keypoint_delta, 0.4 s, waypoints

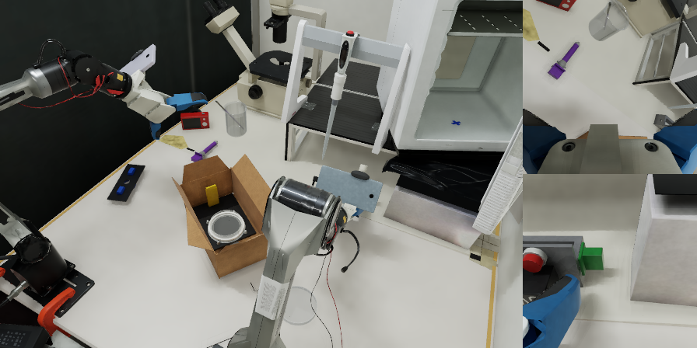R 235 787 728, 41 43 80, 89 0 -45, 52. L -203 600 834, 53 71 46, 79 -61 3, 45. Camera 820, 0 69 72, 100 1 0

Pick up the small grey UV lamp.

R499501500510502495490501505 L500500500503497500496502500
